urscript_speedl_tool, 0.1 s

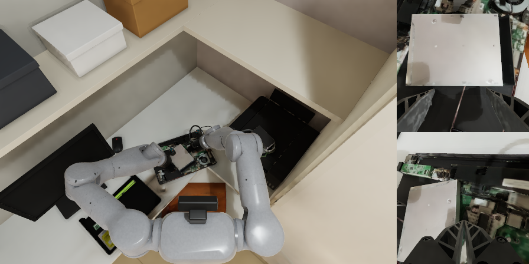R -33 1220 598, -52 84 12, 72 36 59, 0. L -133 1223 510, 26 94 23, 64 1 -77, 69. Camera 1260, 1 86 51, 100 -1 0

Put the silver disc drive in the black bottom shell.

speedl(in_tool([-0.005, -0.005, 0.001, 0.00, 0.00, 0.00]), a=5) # right
rq_move(255) # right
speedl(in_tool([0.005, -0.001, 0.003, 0.00, 0.00, 0.00]), a=5) # left
rq_move(44) # left
